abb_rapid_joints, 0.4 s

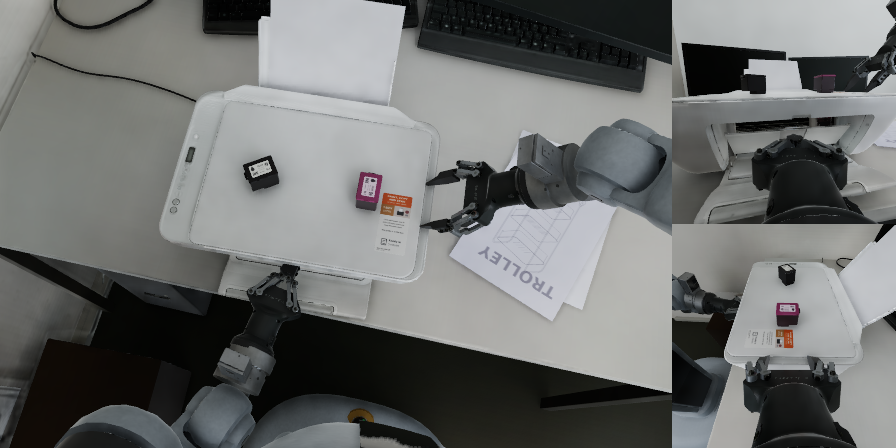R joints 39 53 -104 96 69 -2 -34, 444 -13 162, -3 68 -73, 100 5 1, 70. L joints 114 -70 -19 -110 -7 -24 -12, 354 177 80, 98 -16 -8, -16 -99 0, 0. Camera 86 53 994, 33 8 -94, 22 -98 0
T_ROB_R: MoveAbsJ [38.7,53.2,-104.3,95.8,69.3,-2.4,-33.9], vmax, fine, tool0;
T_ROB_R: g_MoveTo 70.2;
T_ROB_L: MoveAbsJ [114.0,-69.9,-18.9,-110.0,-7.2,-23.7,-12.1], vmax, fine, tool0;
T_ROB_L: g_MoveTo 0.0;

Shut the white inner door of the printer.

T_ROB_R: MoveAbsJ [38.3,53.7,-104.6,95.6,69.1,-2.7,-33.5], vmax, fine, tool0;
T_ROB_R: g_MoveTo 67.7;
T_ROB_L: MoveAbsJ [110.5,-70.3,-19.0,-108.2,-7.0,-25.8,-11.7], vmax, fine, tool0;
